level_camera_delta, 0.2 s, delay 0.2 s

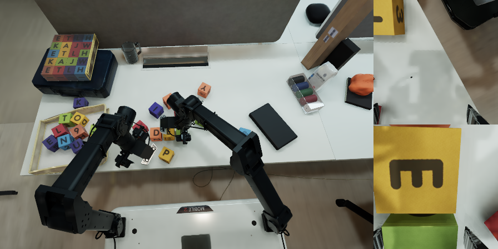R -26 845 346, -18 98 0, -5 -1 100, 66. L -194 776 226, 15 99 -8, -46 0 -89, 76. Camera 886, 0 91 41, 100 0 0

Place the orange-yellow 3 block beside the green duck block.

R517456494499500499501 L500500500500500500501
